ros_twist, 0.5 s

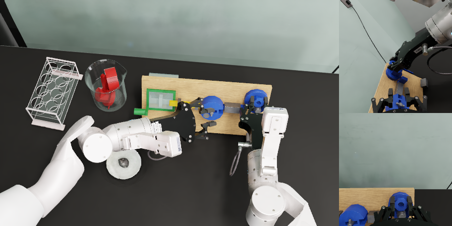R 655 -171 154, 98 4 -18, 4 -100 0, 22. L 605 -62 156, 42 -89 -18, -77 -24 -59, 23. Camera 192 -28 1007, 44 6 -90, 13 -99 0

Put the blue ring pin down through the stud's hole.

right_twist: {linear: {x: 0.000, y: 0.000, z: -0.001}, angular: {x: 0.00, y: 0.00, z: 0.00}}
right_gripper: {position: 0.041}
left_twist: {linear: {x: 0.000, y: 0.000, z: 0.000}, angular: {x: 0.00, y: 0.00, z: 0.00}}
left_gripper: {position: 0.023}
